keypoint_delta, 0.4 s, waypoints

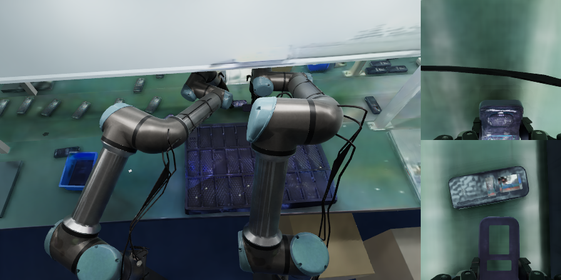R 202 973 841, 1 100 0, 3 0 -100, 46. L 90 1000 892, 50 87 2, -5 1 100, 46. Camera 1028, -1 83 55, 100 2 0

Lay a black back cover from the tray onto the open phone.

R500500500501500460499500540 L521501505502500461498501541
